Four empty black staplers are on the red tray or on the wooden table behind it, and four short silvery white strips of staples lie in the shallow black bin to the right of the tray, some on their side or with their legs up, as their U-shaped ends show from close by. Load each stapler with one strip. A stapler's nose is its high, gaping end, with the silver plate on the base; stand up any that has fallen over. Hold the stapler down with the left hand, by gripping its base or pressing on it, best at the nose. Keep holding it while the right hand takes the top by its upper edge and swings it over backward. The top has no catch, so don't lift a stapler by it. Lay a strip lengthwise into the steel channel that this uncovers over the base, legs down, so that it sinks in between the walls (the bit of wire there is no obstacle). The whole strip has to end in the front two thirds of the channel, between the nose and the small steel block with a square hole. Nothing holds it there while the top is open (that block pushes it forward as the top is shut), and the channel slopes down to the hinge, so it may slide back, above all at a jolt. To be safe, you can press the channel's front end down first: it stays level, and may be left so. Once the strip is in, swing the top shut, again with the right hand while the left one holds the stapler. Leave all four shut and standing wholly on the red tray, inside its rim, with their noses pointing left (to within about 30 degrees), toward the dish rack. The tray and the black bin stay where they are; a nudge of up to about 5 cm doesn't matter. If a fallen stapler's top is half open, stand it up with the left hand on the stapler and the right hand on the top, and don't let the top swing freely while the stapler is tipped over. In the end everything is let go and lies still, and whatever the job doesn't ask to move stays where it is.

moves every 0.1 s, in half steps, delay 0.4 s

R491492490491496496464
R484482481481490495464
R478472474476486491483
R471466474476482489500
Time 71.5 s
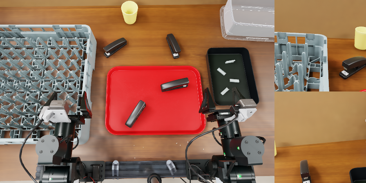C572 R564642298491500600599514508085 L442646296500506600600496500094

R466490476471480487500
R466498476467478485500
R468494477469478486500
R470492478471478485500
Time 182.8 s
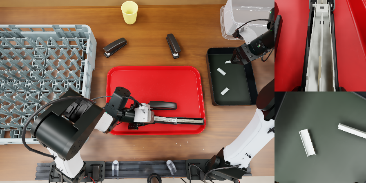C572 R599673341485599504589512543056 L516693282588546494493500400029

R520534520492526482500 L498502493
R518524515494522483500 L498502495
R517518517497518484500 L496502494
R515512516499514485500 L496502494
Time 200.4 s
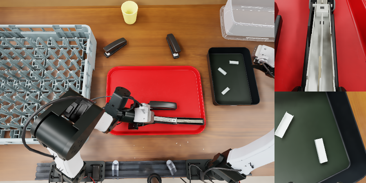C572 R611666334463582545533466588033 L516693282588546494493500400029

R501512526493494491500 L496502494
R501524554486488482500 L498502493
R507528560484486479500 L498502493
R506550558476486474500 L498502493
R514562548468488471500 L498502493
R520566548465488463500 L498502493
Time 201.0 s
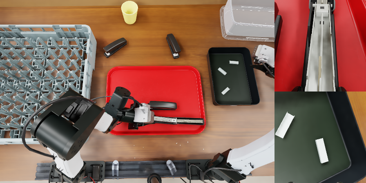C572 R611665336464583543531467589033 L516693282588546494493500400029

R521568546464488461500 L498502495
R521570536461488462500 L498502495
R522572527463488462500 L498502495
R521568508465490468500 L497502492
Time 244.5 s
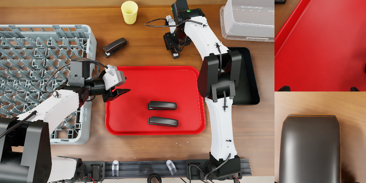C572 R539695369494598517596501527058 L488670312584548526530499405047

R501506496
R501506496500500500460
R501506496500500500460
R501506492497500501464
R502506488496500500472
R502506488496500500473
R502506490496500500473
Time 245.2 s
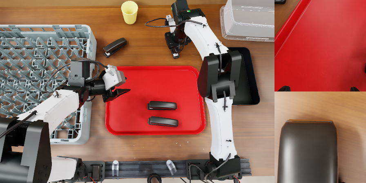C572 R539695370494598519596500527029 L488670312584548526530499405047

R497460507504500501490
R493412525512500502490
R492390514509504504490
R489374513512506502490
R489390485504520501490
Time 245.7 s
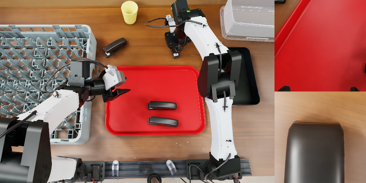C572 R540695368495598517596501527029 L488670312584548526530499405047

R487408474503530499490
R479426471509538499490
R476424472517540500490
R472416472523546500490
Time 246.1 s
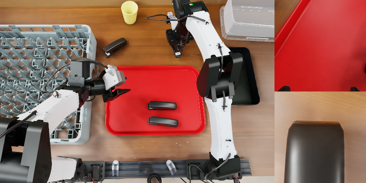C572 R539686364497600509598501522029 L488670312584548526530499405047

R471410474525550501490
R472414472525556501490
R475422471523558500490
R475426469523560500490
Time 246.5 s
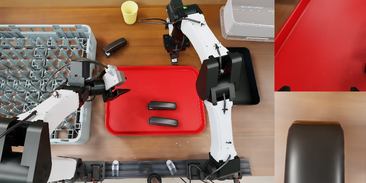C572 R536688355501600505600499507029 L488670312584548526530499405047

R475428471523560500490
R475426471523560500490
R475428471525560501490
R475430471525560501490
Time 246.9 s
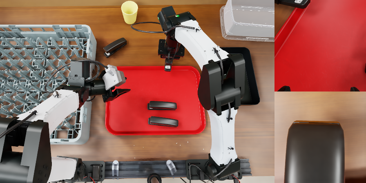C572 R531686346506600507598495482029 L488670312584548526530499405047

R475434469525560503490
R475438469523560502490
R474442467523560502490
R476448467521562501490
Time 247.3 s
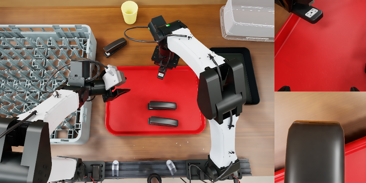C572 R526685335512599506588491454029 L488670312584548526530499405047

R477454464521562501490
R482466468520562499490
R485476471520564499490
R490488486520562499490
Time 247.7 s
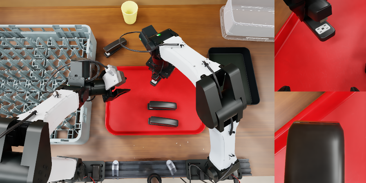C572 R522685326517599504573490432029 L488670312584548526530499405047

R493496497519558501490
R494490511521546501490
R491496518520536503490
R488498521519530505490
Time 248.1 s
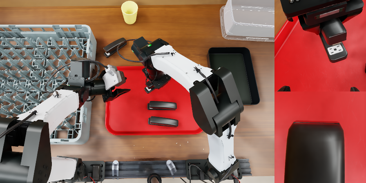C572 R521689317521598499550488414029 L488670312584548526530499405047

R490496522516522504490
R493494519512514502490
R494496517510506502490
R494496515508504501490
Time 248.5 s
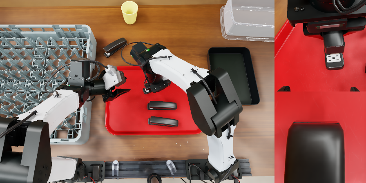C572 R520691317520598501535493406029 L488670312584548526530499405047

R494496515509502499490
R494496517508502501490
R494494517508500501490
R494498515508500501490
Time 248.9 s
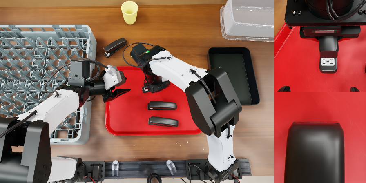C572 R520694318520598501529495405029 L488670312584548526530499405047

R494502515508500501490
R494502515506500500490
R494502515506500500490
R494502515506500500490
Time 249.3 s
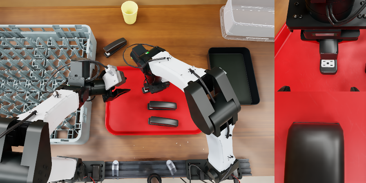C572 R520694318520598501529495404029 L488670312584548526530499405047

R494502515506500500490
R494502515506500500490
R494502515506500500490
R494502515506500500490
R494502515506500500490
R494502515506500500490
R495502513506500500490
R494502515506500500490
R495502513506500500490
R495502513506500500490
R497500507506500500490 L510520497497500501500
R501500503506500500490 L519542494496502500500
R501500503506500500521 L519544494496500500500
R499500502504500500521 L513542494493498502500
R499500502503500499517 L505528491491496501500
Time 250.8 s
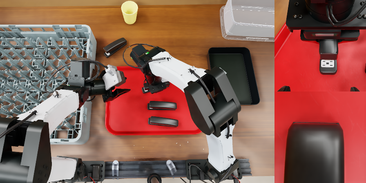C572 R520694318520598502529496404029 L489670313584547527530500405047

R500500506 L502522488491496501500
R496470505 L499518485491498501500
R492440503506500502500 L500518483490498503500
R489430507507500503500 L501518481490498503500
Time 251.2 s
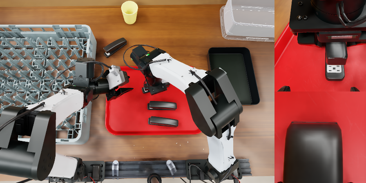C572 R520694317520598504529498404048 L491673315584546527529503404047

R485420516514490508500 L500518483490498503500
R486408520520478510500 L499514485493498502500
R486406525526466510500 L499508491
R493416523527456508500 L500504494
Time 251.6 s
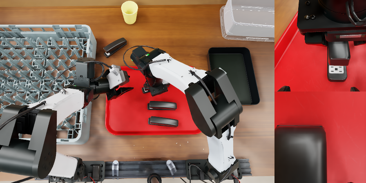C572 R521694314523597499529493405048 L491674315584547527530502405047

R499430525526450505500
R503434525525446503500
R505432527526446504500
R506430530527446502500
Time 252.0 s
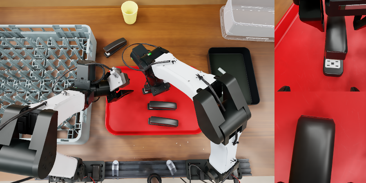C572 R520686315518598508540501408048 L491676313584548526531499405047

R508430531527446502500
R510432531527446502500
R514432531525446501500
R516432532525448501500
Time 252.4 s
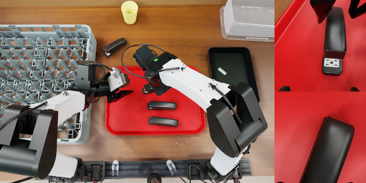C572 R520682317511597521561510422048 L491676313583548526531499405047

R515432529525446503500
R513434526524446505500
R515436523524446505500
R513438522524446505500
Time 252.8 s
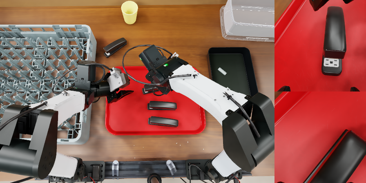C572 R521677320503594533579518441048 L491676312583548526531499405047

R516442519524444505500
R517442517524444505500
R519444512524442505500
R515446510526442505500
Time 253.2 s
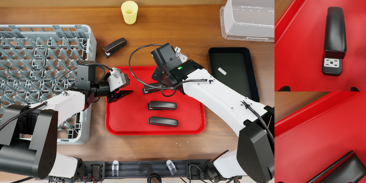C572 R524673322492591540590524464048 L491676313583548526531499405047

R516448508528440506500
R514450508528440506500
R513450505528440506500
R511448504529440509500
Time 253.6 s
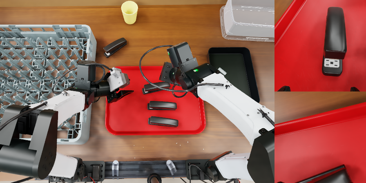C572 R530670324479587544596527491048 L491676313584548527531499405047

R509446504531438509500
R509446504531438509500
R506444500533436508500
R507442498535436509500
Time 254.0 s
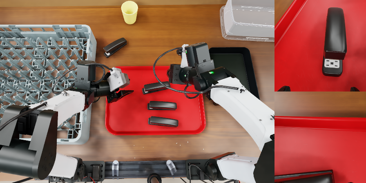C572 R534669323466584543594529517048 L491676313584548527531499405047

R507444494533436508500
R507442494535436509500
R504440500537436510500
R504436506541436511500
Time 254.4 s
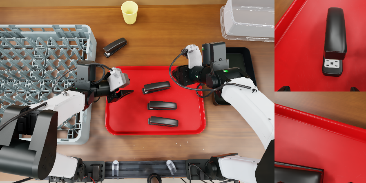C572 R538668323454579540587529540048 L491676313584548527531499405047

R505434510543438512500
R507434511543438512500
R507434511544438513500
R508436512547438511500
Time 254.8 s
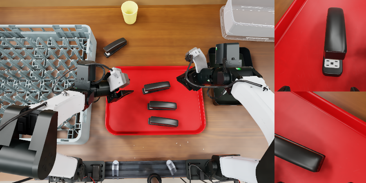C572 R541667319442576530571529564048 L491676313584548527531499405047

R511438511549440512500
R513440511549440512500
R513442511549442512500
R514446514551444511500
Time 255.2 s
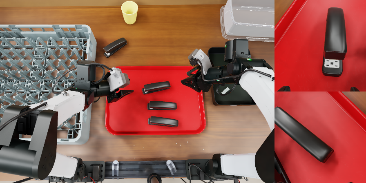C572 R543664315431571516546527584048 L491676313584548527531499405047

R512452519548458510500
R508456518541468509500
R506458513533474508500
R505458510529478509500
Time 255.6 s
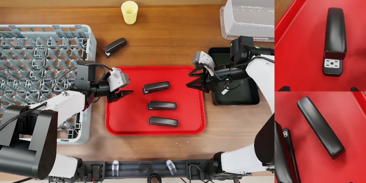C572 R545661312425566502520520596048 L491676313584548527531499405047

R507460511529480509500
R507462509527482508500
R507464511525484507500
R506466517523490507500
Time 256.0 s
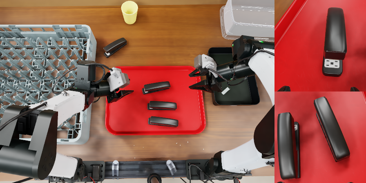C572 R546660310424565497507513599048 L491676313584548527531499405047

R504468523521496506500
R506468524518500505500
R504468523515502506500
R504468523515502506500
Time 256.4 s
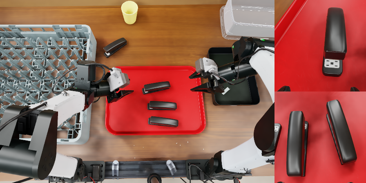C572 R546659308423563493498509600048 L491676313584548527531499405047

R504468523513502505500
R504472519511502504500
R500482511507502505500
R499488504
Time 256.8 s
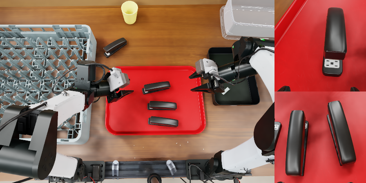C572 R546658309423563494497505600048 L491676313584548527531499405047

R499492502
R500494500
R502496501
hold
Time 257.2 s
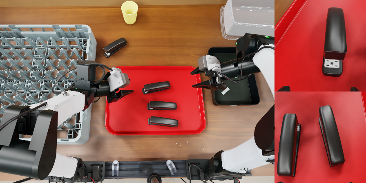C572 R547656311421562497498502600048 L491676313584548527531499405047

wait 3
L502500494500506500500
L504500489500510500500
L506500485500514500500
L507494488503516499500
L517506494501514496500
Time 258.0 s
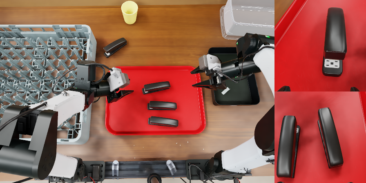C572 R547655311421561497498502600048 L491676312584549526530499405047

L527516502501512496500
L532526506499508497500
L529532509
L527532512
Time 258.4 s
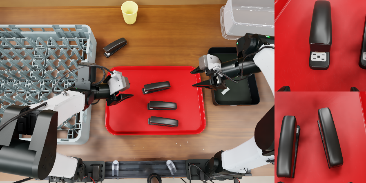C572 R547655311421561497498502600048 L492677308584550520525497403047

L525536512493498502500
L524540511490496503500
L523544513490496503500
L523548513490494503500
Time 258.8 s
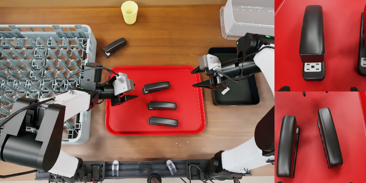C572 R547655311421562497498502600048 L497680309586547518520501402047

L523548513490494503500
L515538512490494505500
L513536511490494505500
L513530516492494503500
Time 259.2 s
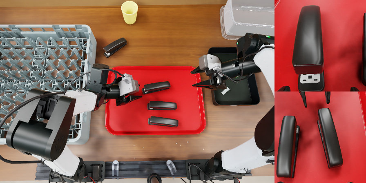C572 R547655311421562497498502600048 L502685310587547517518501402047

L514530518494496504500
L513528518494494504500
L509520521497494503500
L509520521497494501500
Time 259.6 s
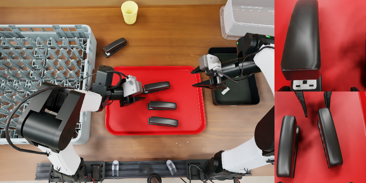C572 R547655311421562497498502600048 L505689309587547516519500402047

L510520525497494501500
L512520526497494501500
L509518522497492501500
L506516519497494503500
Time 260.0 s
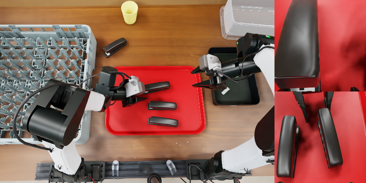C572 R547655311421562497498502600048 L506690310586548517519500402047

L501516515495494502500
L499518513495494502500
L499518513495496502500
L500518511494496504500
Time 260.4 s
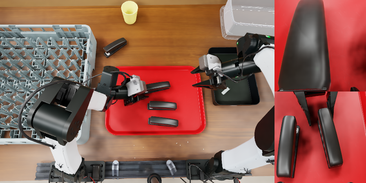C572 R547655311421562497498502600048 L508691312587546518520501402047

L500512511497496503500
L499506508
L499504502
L500502500
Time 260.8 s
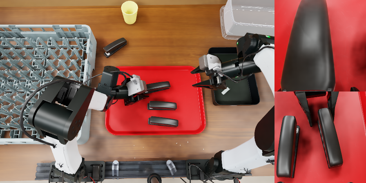C572 R547655311421562497498502600048 L508692313586547519521500402047

hold
hold
R484506475498498499507 L500502500500500500460
R468514449498496499507 L500502500500500500460
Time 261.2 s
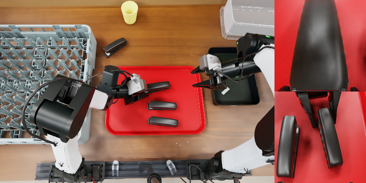C572 R547655311421562497498502600048 L508693313586548519522500403047

R458520431494496500500 L500502500500500500472
R456526434489496500500 L501474509504500500472
R460530447489500500500 L504444519507500498472
R466530459491502501500 L504428523512500496490
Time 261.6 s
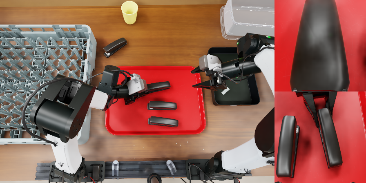C572 R546655309422562499498499600055 L508693313586548519522499403029

R470524467490504503500 L511432511510508497490
R473522475490504503500 L520440497506520496490
R480518480488504504500 L530460483507528494490
R484514481488502504500 L536470479512532490490
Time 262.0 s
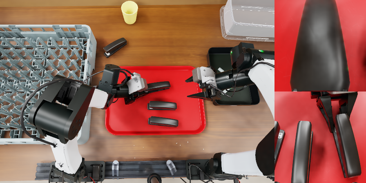C572 R541657301422563498496498600055 L508691314585550519523497403029

R487512484490502505500 L535478475511532487490
R486512486490500505500 L528486483511528487490
R486512486492500505500 L522492487512524485490
R486512486492500503500 L518492492511518487490
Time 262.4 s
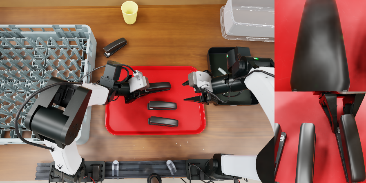C572 R539659300423563499498498600055 L510690312584554511517494402029

R489510489492500503500 L514494490509514488490
R492504493495500502500 L512496492505510491490
R497502497 L510498491503508493490
R499502497 L507502492503508493490
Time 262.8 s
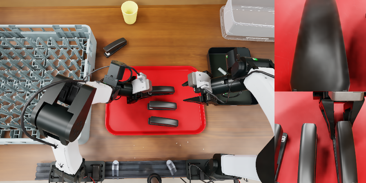C572 R538660299423563498498500600055 L512692310585552505508497400029

L507504492502508494490
L505508491501506496490
L504514491501506496490
L502512490
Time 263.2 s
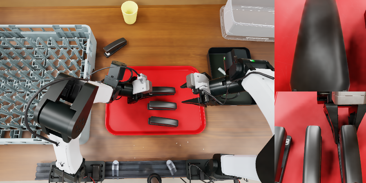C572 R538660298422562497498502600055 L513692310587550504506498400029

L500512489
L500512489
L500510489
L500512489
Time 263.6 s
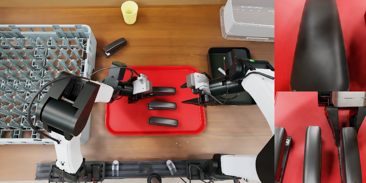C572 R538660298422562497498502600055 L514693311588548504504499400029

L500512489
L497510490
L497510490
L497510492
L497510492
L497510492
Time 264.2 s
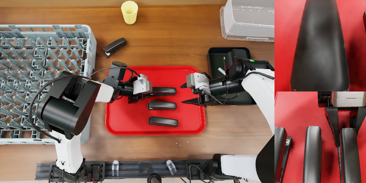C572 R538660298422562497498502600055 L514693310588547503503500400029

L496510494
L496510494
L496510494
L496510494
